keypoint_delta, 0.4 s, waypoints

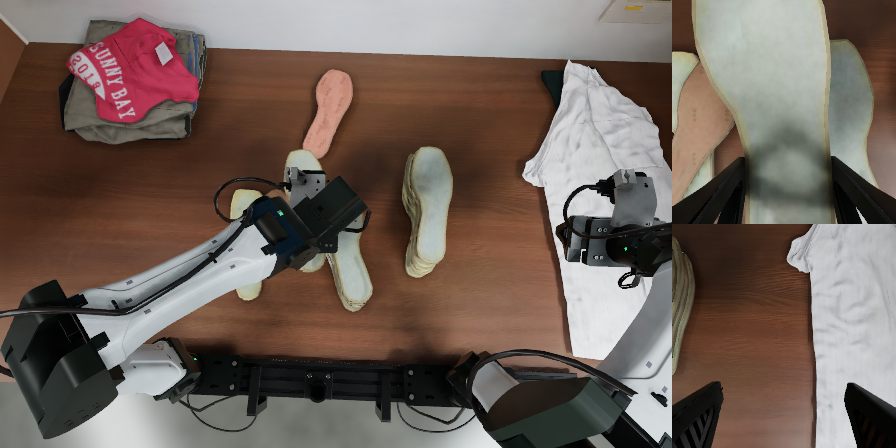R 395 600 183, 0 89 46, 100 1 -2, 80. L -48 674 218, 1 91 41, 100 0 -2, 55. Camera 810, 0 95 31, 100 0 0

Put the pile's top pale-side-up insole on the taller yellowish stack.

R500500500504500500495500500 L652492515512494499524498513
